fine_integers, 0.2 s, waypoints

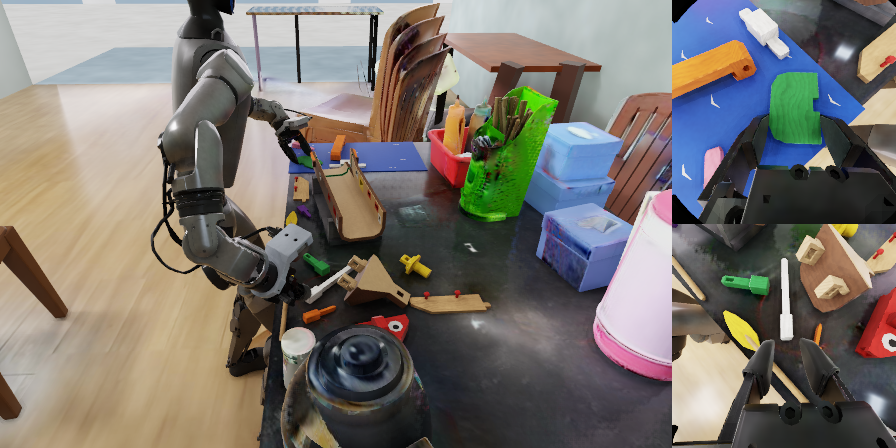R 33 -362 39, 62 30 -72, 43 -90 0, 28. L 239 220 15, 34 -61 -71, -87 -49 1, 56. Camera -124 -886 519, 33 78 -54, 92 -39 0
3306,-36203,3853,-26987,-6128,-10854,2819,23915,21965,1520,22463,-12997,9082,5593

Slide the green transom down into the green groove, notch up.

4655,-33552,5789,-25687,-4370,-11980,2200,23802,21214,4959,22535,-13023,9038,1477
